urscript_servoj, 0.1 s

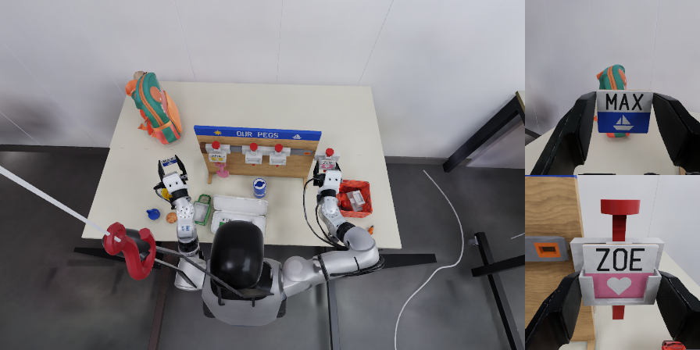R joints -89 -92 114 -17 94 -42 -30, 387 -253 208, 100 -1 -3, -1 -100 0, 56. L joints -28 14 17 -42 -7 47 20, 346 271 258, 88 41 23, 42 -91 0, 47. Camera -107 -45 1069, 46 1 -89, 4 -100 1
servoj([-1.5452, -1.5986, 1.9964, -0.2957, 1.6367, -0.7323, -0.5179]) # right
rq_move(79) # right
servoj([-0.4848, 0.2492, 0.3047, -0.7347, -0.1135, 0.8132, 0.3437]) # left
rq_move(107) # left

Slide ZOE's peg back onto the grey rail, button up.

servoj([-1.5487, -1.6041, 1.9917, -0.2974, 1.6361, -0.7352, -0.5145]) # right
rq_move(207) # right
rq_move(248) # left
